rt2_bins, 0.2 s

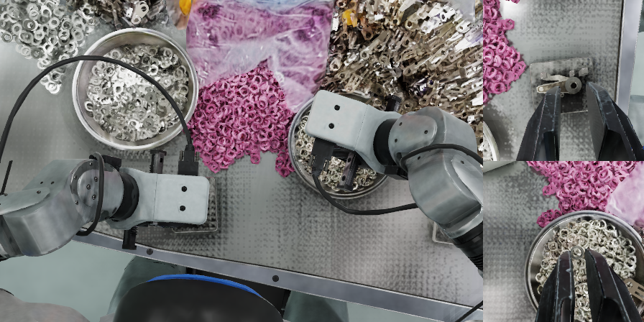R 257 -95 67, 8 52 -85, 98 -19 -2, 9. L 164 59 52, 3 -55 -83, -100 -5 -1, 17. Camera 90 -15 954, 15 2 -99, 13 -99 0

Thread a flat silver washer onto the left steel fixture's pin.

0 128 128 128 128 128 128 255 134 136 140 128 128 128 204
